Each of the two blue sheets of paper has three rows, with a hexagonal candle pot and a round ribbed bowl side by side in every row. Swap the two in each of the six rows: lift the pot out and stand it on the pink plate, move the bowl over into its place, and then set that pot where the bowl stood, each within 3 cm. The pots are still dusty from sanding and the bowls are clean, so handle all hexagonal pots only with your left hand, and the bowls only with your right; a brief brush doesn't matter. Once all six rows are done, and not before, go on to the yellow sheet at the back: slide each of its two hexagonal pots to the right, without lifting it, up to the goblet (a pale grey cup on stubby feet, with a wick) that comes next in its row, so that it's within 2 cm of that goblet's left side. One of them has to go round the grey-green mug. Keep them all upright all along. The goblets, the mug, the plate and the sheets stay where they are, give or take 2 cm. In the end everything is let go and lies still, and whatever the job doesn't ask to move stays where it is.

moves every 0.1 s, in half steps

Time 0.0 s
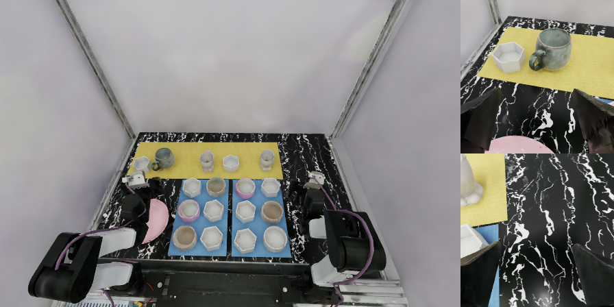C551 R574708370514527595598507483084 L411689372484503599599499516085

L502500500498500500486
L504500502496500500486
L512502505488502499475
L521496511482502497485
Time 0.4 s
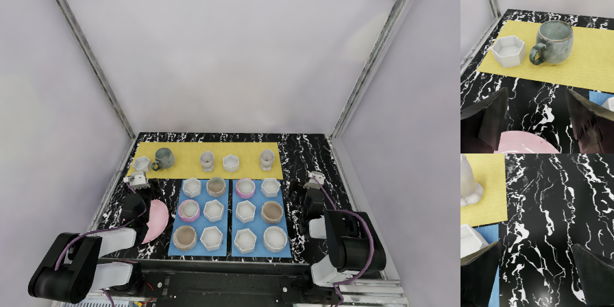C551 R574708370514527595598507483084 L411692372485508598599500515062

L533488519474504495475
L539486522468504495485
L541500520458504496478
L543520514448504496488
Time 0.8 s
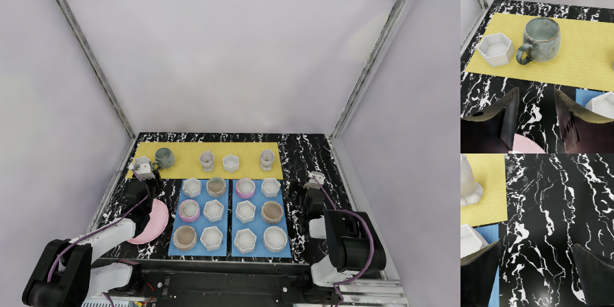C551 R574708370514527595598507483084 L417688376489521597599500512036

L544530510442504497491
L546536510438504497500
L548544508432504497500
L552544504430506497500
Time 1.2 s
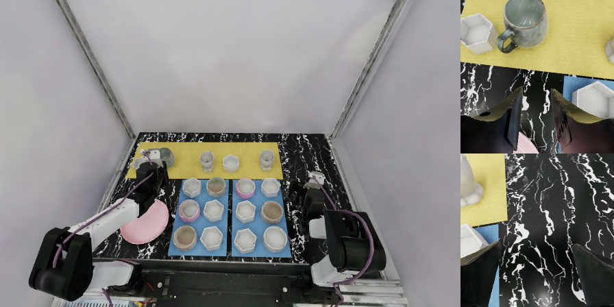C551 R574708370514527595598507483084 L424690380491542590600501509032

L556542502428508497500
L560542499428508497500
L562542495426510497500
L562542493424510497500
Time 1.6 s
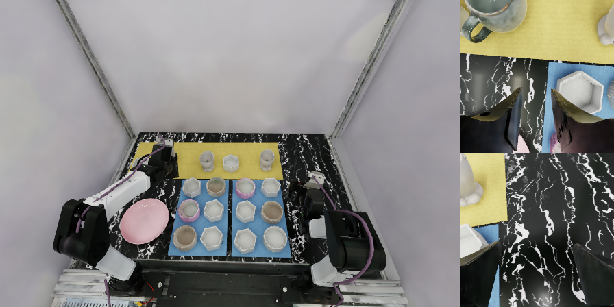C551 R574708370514527595598507483084 L434695385496571570600502504032

L555542488430510499500
L551540482434508499500
L535548472450506500500
L523552469464504500500
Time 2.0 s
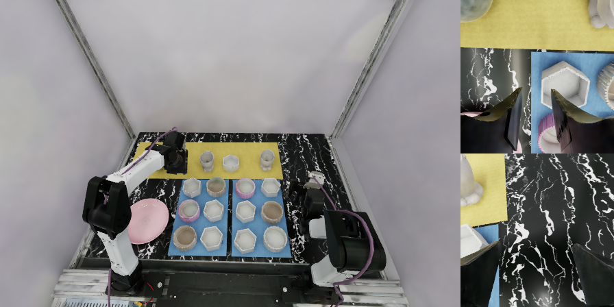C551 R574708370514527595598507483084 L441700388498586550600502500032

L509544470478502499500
L505532480488500499500
L505522486492500498500
L503518488494500498500
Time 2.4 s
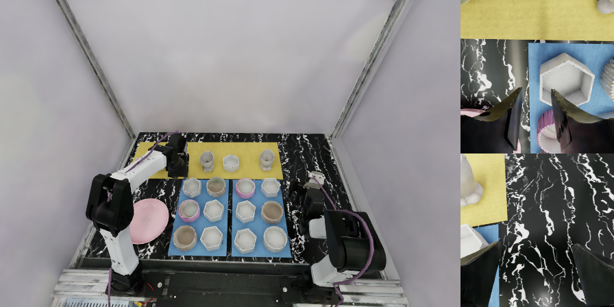C551 R574708370514527595598507483084 L441705385498590543600502499032

L504512494
L504510494
L504510496
L504510496
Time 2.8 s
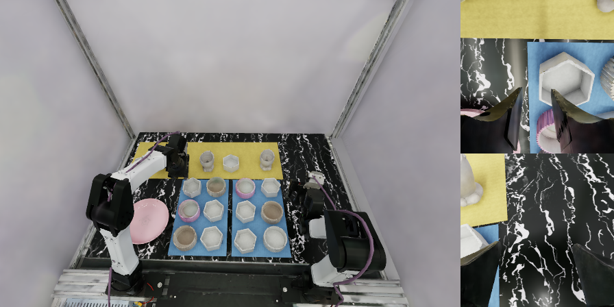C551 R574708370514527595598507483084 L441706384499590543600502498032

L504508496
L502506498
L502504498
hold
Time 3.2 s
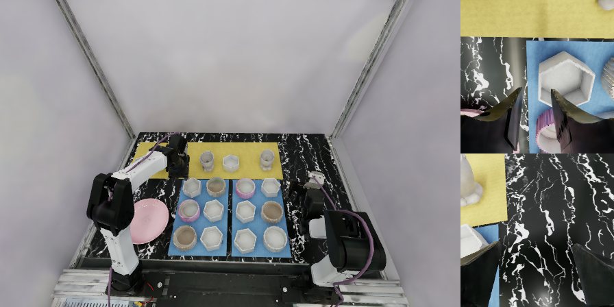C551 R574708370514527595598507483084 L442707384499591542600502499032

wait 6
L502498498
L502500496500502500500
L504522492502504500500
L504542490506504498500
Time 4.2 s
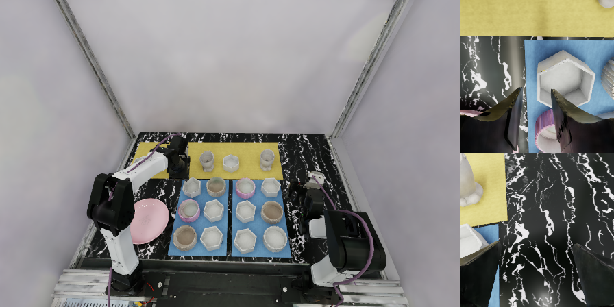C551 R574708370514527595598507483084 L442708383499591541600502498032

L502564492508504498500
L504566504514502495500
L507536520518502493500
L509514528518502493500
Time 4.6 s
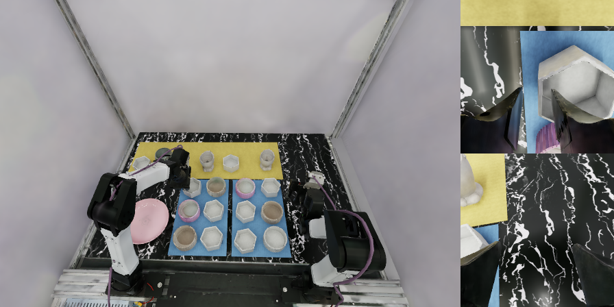C551 R574708370514527595598507483084 L441721379500591541600501497032

L509496528514502495500
L505494522510502498500
L501498512
L500500506
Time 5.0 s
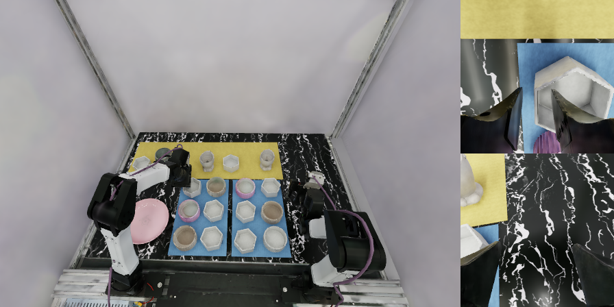C551 R574708370514527595598507483084 L443720382502589546600499497032

L498502504500502500469
L498502502500502500469
L498502500500502500480
hold
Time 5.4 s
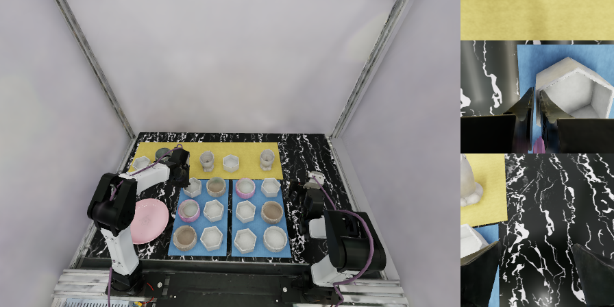C551 R574708370514527595598507483084 L443720382502589546600499497004

hold
hold
hold
hold
L498488498
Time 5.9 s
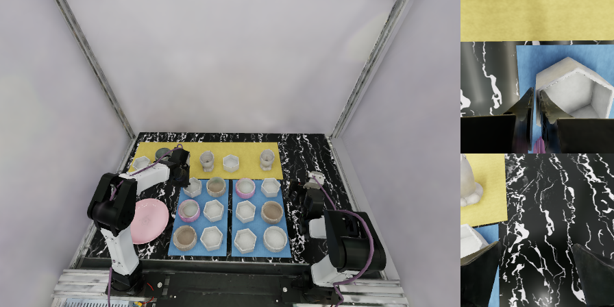C551 R574708370514527595598507483084 L443720382502589546600499497004

L498474498
L498422498502500502497
L500370498
L500336500
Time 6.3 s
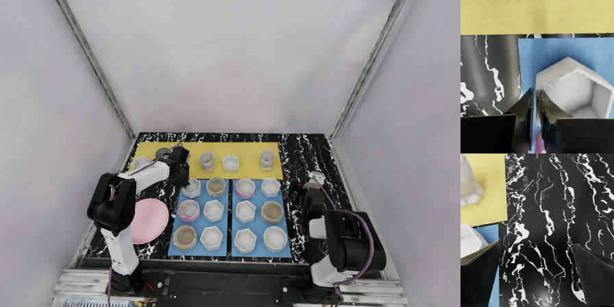C551 R574708370514527595598507483084 L442716381501590543600501496004

L502312510512498497497
L490342496514498497497
L477384475510496500497
L435418435506494500497
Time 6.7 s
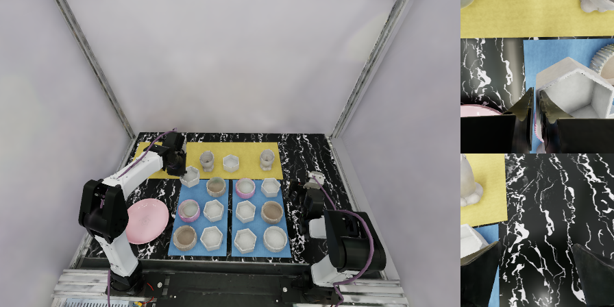C551 R574708370514527595598507483084 L443698383503588548600499496004

L404428410506490502497
L369450384504488500497
L350464377506486500497
L350486375506486500497
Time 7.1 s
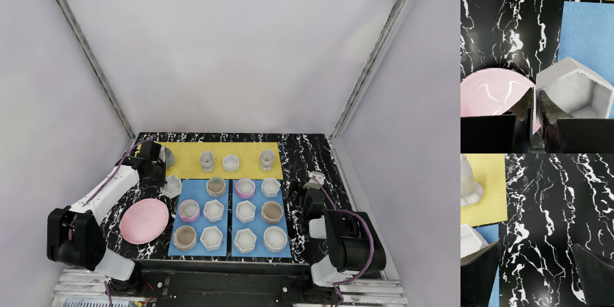C551 R574708370514527595598507483084 L426694367499588547600500503004

L356506372502490500497
L371510386502494500497
L383512397504498498497
L425526429
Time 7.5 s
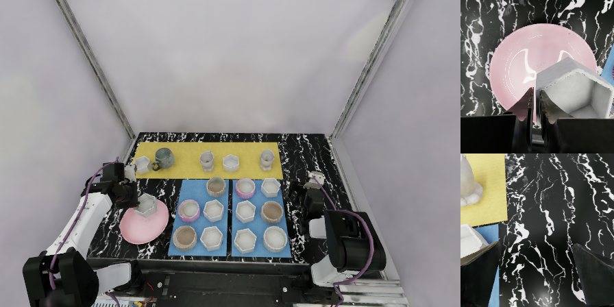C551 R574708370514527595598507483084 L400698345493589546599500515004

L460542458504508498497
L493562488504512500497
L502572510508510500497
L499562520510506500497
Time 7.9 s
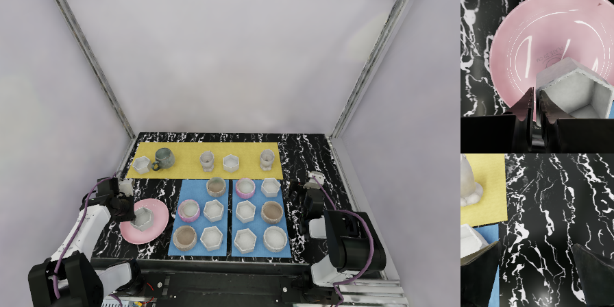C551 R574708370514527595598507483084 L398711338496591541599499511004

L497552526512502499497
L495526532514502501497
L493510532514500501497
L495496530512500501497
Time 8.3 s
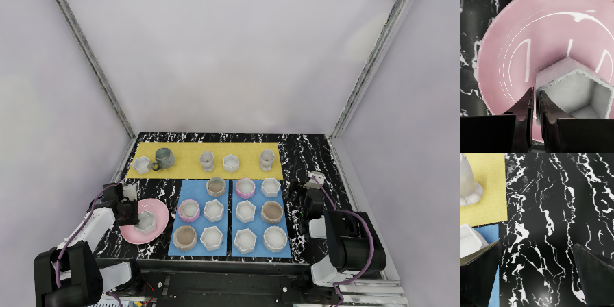C551 R574708370514527595598507483084 L397718339496591542599499510004

L495490526512500501497
L499488518510500500497
L499488514508500500497
L501488512506500500497
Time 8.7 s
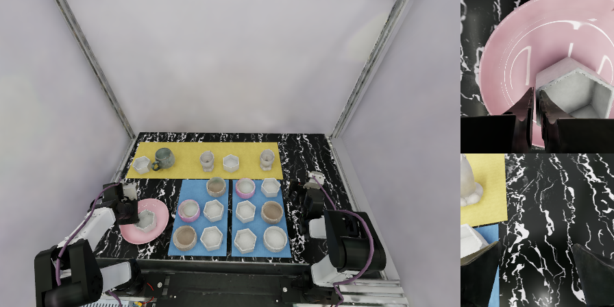C551 R574708370514527595598507483084 L397718340496590544599500510004

L499488512506500500497
L501488512
L500488510
L498488508
L498490508
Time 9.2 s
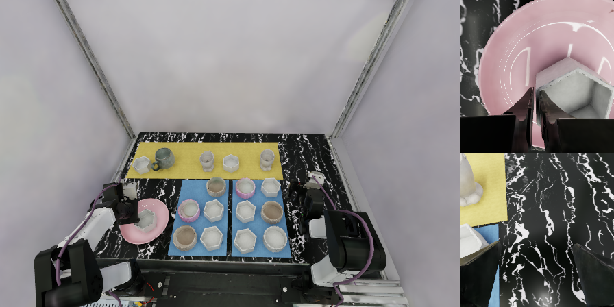C551 R574708370514527595598507483084 L397718341496589544600499510004

L498490508
L498490508
L498492506
L498492506
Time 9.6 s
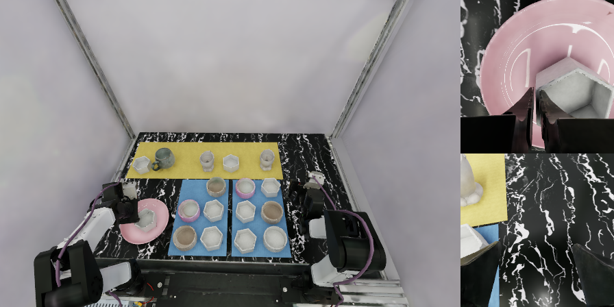C551 R574708370514527595598507483084 L397717341496589545600499510004

L498496504
hold
hold
hold
hold
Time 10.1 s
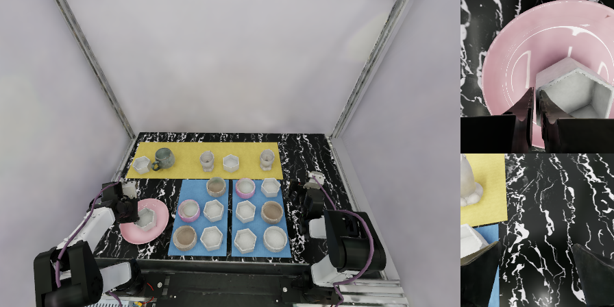C551 R574708370514527595598507483084 L397717342496589546600499510004

R494492500500498500486 L500504500
R488482503498498500486 L500508500
R448456510490488500475 L500512500
R411430522484480499485 L500516498
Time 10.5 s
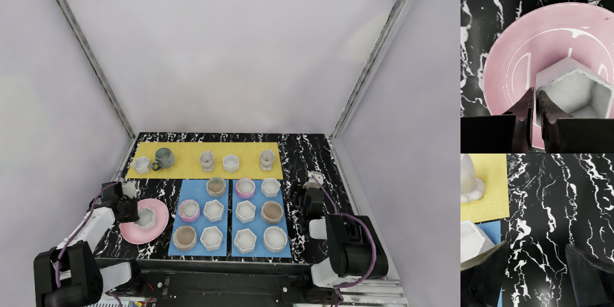C551 R571706370511530595599507486062 L397717343496588547600500510004

R358426538476468497475 L500516496498500500514
R334446541468464495485 L502518492496500498509
R325496530454464490478 L503516488494500498520
R327528522445466486488 L503512484494500498511
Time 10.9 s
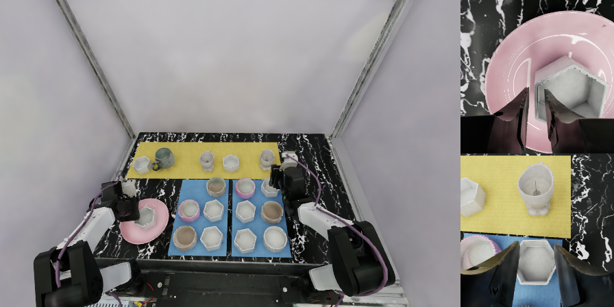C551 R542692379489536592599504510036 L397716344496587549600500510020

R329538522445466482492 L503486482494498498513
R329532524449466482500 L505460482496498498505
R331528526453466480500 L505446484496498498505
R331526524457464480500 L505444484498498498500
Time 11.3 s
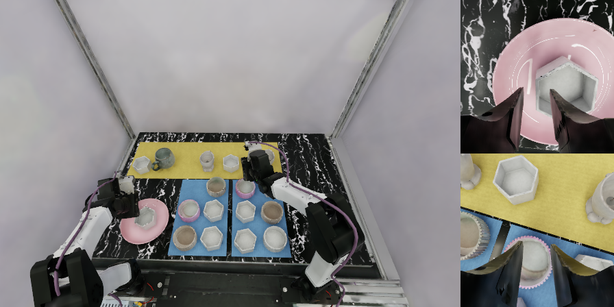C551 R513695386475556579595501530031 L396708345495585553600500510029

R341532519459464478500 L509476476492498496500
R350536511461464478500 L511504467486500497500
R394546501469470479500 L509518468484498497500
R430556491475478483500 L507516474486500497500
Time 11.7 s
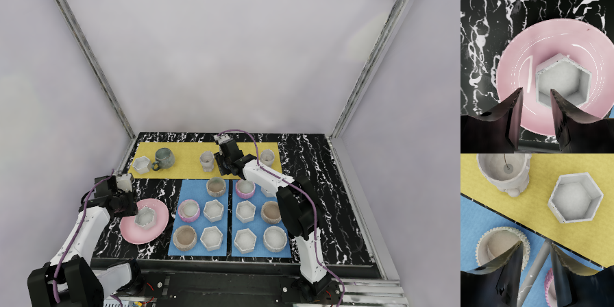C551 R489699391467569565589499546031 L397705344495585552600500510030

R473558481481488487500 L505514480490498496500
R491550486488494493500 L505514482490498498500
R494524494496496496500 L505512486492500498500
R492508498 L503510488494500498500
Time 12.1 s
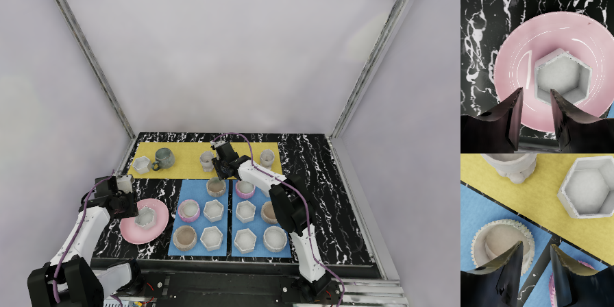C551 R488706389469574560588498548031 L397706343496587550599499510030

R492504498 L500508492
R492504498 L500506494
R492504498 L500506498
R492504498 L500506498
R492504498 L500506498
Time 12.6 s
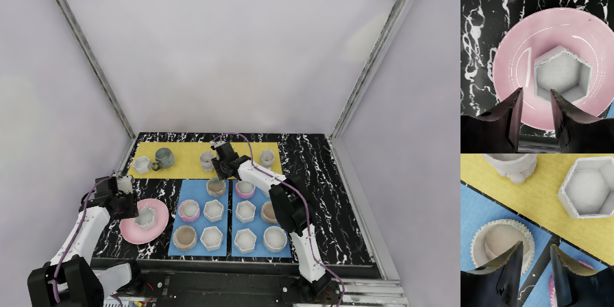C551 R488706389469574560588498548031 L397706342496587549599499510030

R492504498 L500504498
R494504500
hold
R498496502
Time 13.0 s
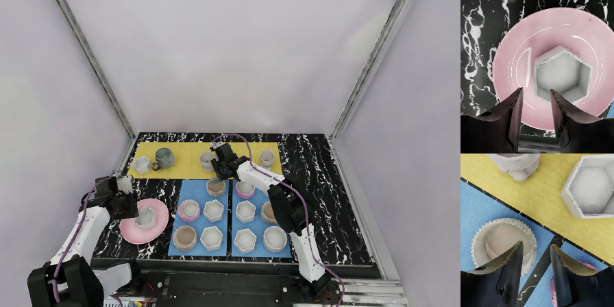C551 R488708389469575559587498549031 L397707342496587549599499510030

R500494504
R500494504
R500494502
R500494502
R500496502
hold
R500496502
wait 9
R498498498
R496498496
R494508496502500504500
R490518494506500506500
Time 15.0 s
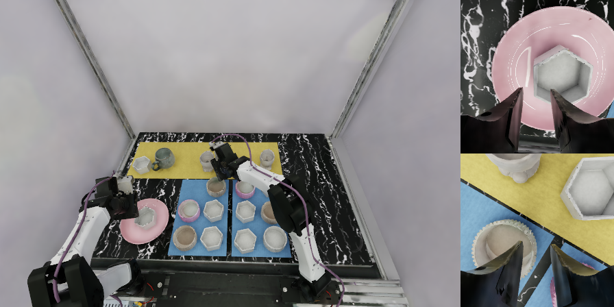C551 R487707390468573560587498549031 L398707342496587549599499510030

R490540494510500510500
R495562488512500509500
R495560488512500509500
R492540496515500511500
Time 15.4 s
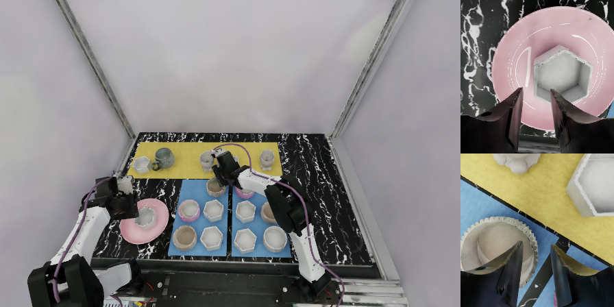C551 R488716388467572561587498550031 L398707342496587549599499510030

R488514505515500511500
R488506503510500510500
R494508496506500506500
R498514492
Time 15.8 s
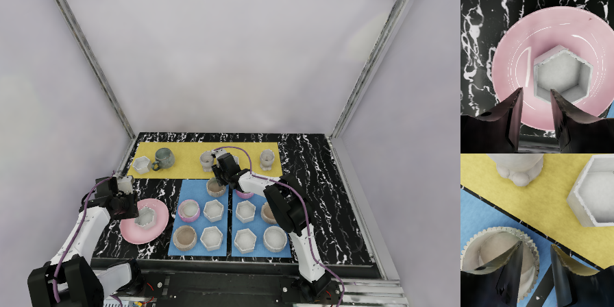C551 R486716390463565566587499550031 L398707342496587549599499510030

R499520486
R501522486
R501522484496500498469
R503524484496500498469
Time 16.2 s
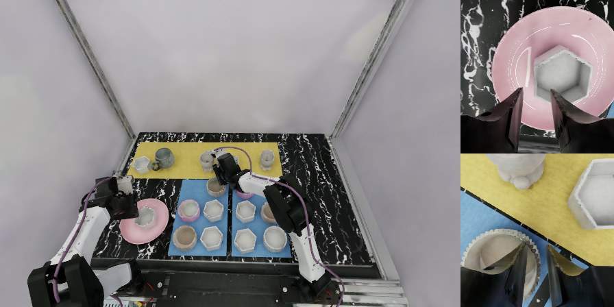C551 R485715390462564567587499550014 L397707342496587549599499510030

R503526482496500498479
R507526484496502496494
R507524484496500496494
R507524484496500496494
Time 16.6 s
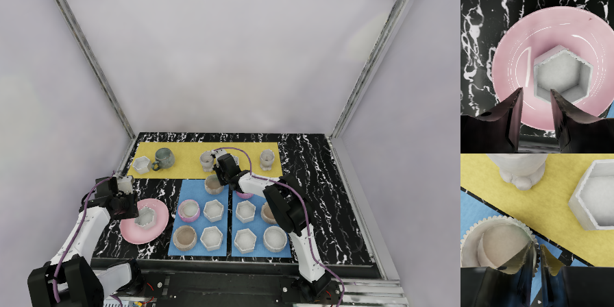C551 R485715390462563568587499550007 L397707342496587549599499510030

R507524484494500496494
R507524484492500496494
R507512484492500496494
R507498484492500496494
R507462484494500496494
R505426484
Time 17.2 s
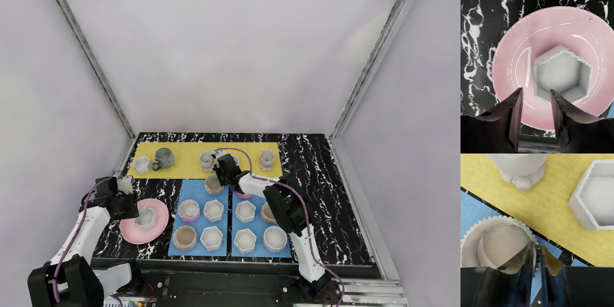C551 R485715390461562568587499550007 L397707342496587549599499510030

R475412485496496498494
R440400495500492500494
R380402507506484506494
R340420511508480508494
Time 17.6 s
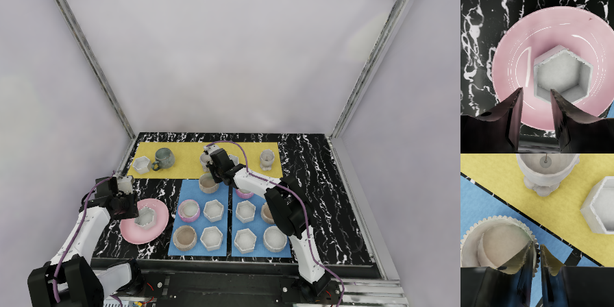C551 R479707388460566564584499554007 L397707342496587549599499510030

R350476509504482504494
R382532501496486496494
R444566498490494492494
R480562507492500494494
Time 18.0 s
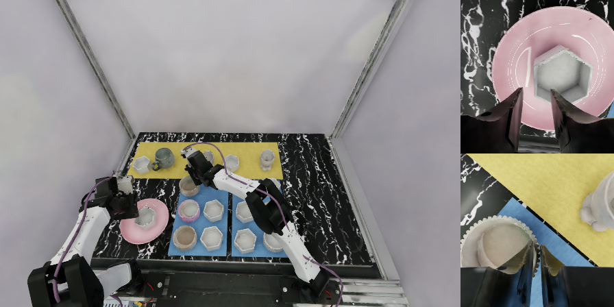C551 R456712386453566558577499564007 L397707342496587549599499510030

R499534514
R499508520504504506494
R499500520504504506494
R499500520504504506494
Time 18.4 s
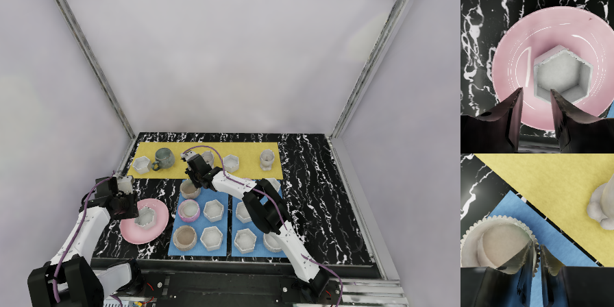C551 R455715386454567557577499564007 L397707342496587549599499510030

R501500518504504504494
R503500518502504504494
R503500516502504504494
R503500516502504504494
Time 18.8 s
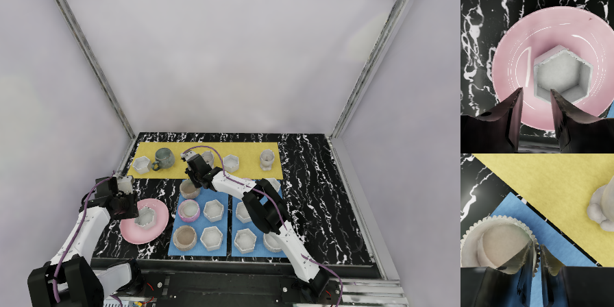C551 R455715386453567558577499564007 L397707342496587549599499510030

R503500516502504504494
R505500514
R504498510
R506498506
